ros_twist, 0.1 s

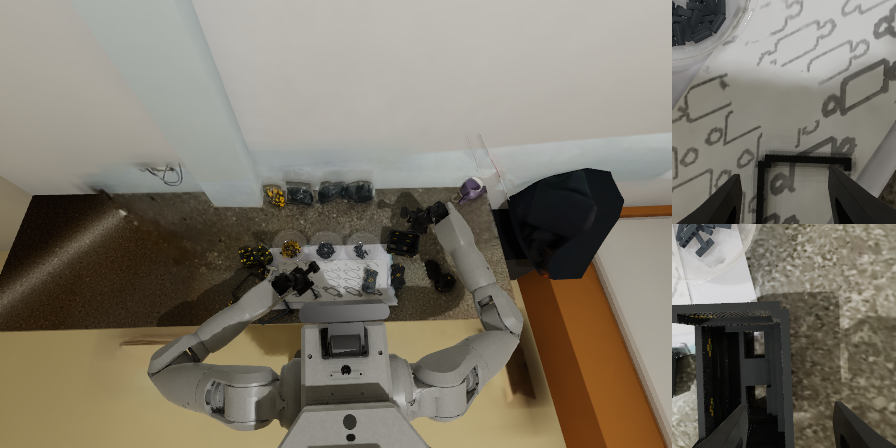R 620 -327 175, 13 42 -90, 96 -27 2, 44. L 413 122 120, 29 -39 -87, -83 -56 -3, 45. Camera 31 24 1465, 43 -2 -90, -4 -100 0

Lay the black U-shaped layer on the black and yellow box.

right_twist: {linear: {x: 0.018, y: -0.018, z: -0.023}, angular: {x: -0.11, y: -0.04, z: 0.01}}
right_gripper: {position: 0.044}
left_twist: {linear: {x: -0.011, y: 0.012, z: -0.047}, angular: {x: 0.11, y: 0.11, z: -0.11}}
left_gripper: {position: 0.044}
